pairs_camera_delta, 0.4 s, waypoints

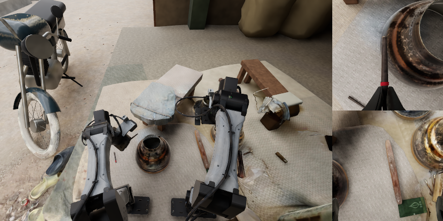R 186 43 624, 2 26 97, 100 4 -3, 98. L -188 145 710, 27 26 93, 80 47 -36, 7. Camera 802, 1 -67 -74

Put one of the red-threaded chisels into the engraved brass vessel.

R: position x=+0 y=+0 z=+0 | L: position x=+27 y=-36 z=-34 rotation rx=-5.6 ry=+6.4 rz=+21.1 grip=-5
